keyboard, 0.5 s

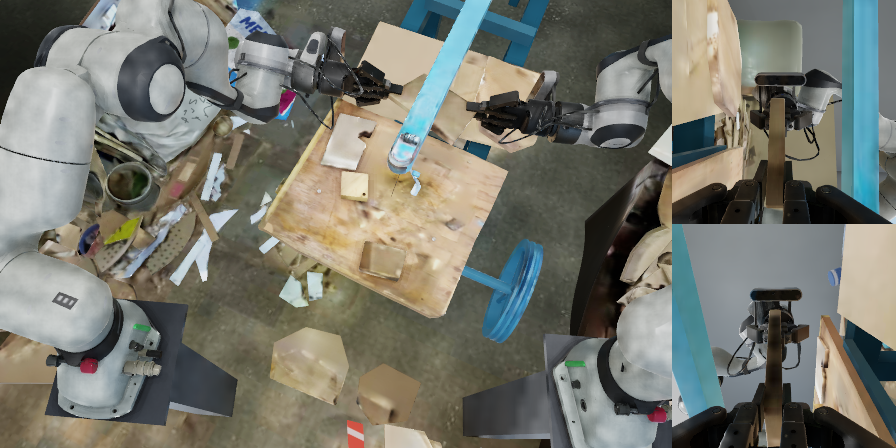R 299 965 666, -99 0 14, 0 100 0, 16. L 137 957 706, 97 1 -24, 1 -100 0, 16. Camera 1057, 0 92 38, 100 -1 0

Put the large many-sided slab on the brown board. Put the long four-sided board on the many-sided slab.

R> d1 f1 w1 x16 L> d1 r1 z34
